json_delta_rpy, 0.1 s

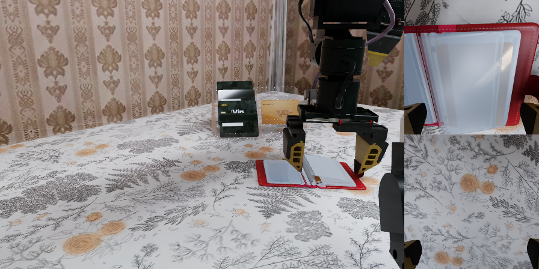R 266 -226 171, 17 8 -98, 34 -94 -1, 92. L 210 57 26, 0 0 -100, -77 -64 0, 85. Camera -8 536 228, 69 -65 -30, -69 -73 0

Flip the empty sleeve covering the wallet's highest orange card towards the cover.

{"right": {"grip": 0.97}, "left": {"position": {"x": -1.1, "y": 0.0, "z": -1.0}, "rotation": {"roll": 0.2, "pitch": 0.2, "yaw": 0.0}, "grip": 0.86}}
